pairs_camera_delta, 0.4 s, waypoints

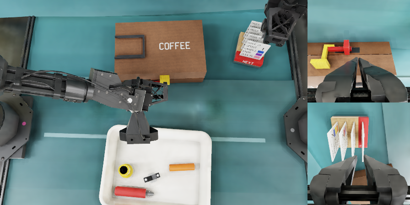R 298 -185 712, 3 29 96, -26 93 -27, 10. L -38 -38 762, 1 -14 99, -100 2 1, 0. Camera 792, -2 -30 -95

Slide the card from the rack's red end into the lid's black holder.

R: position x=+6 y=+20 z=+26 rotation rx=-3.0 ry=+1.8 rz=-0.3 grip=-1 | L: position x=+0 y=+0 z=+0 rotation rx=+0.0 ry=-0.1 rz=+0.0
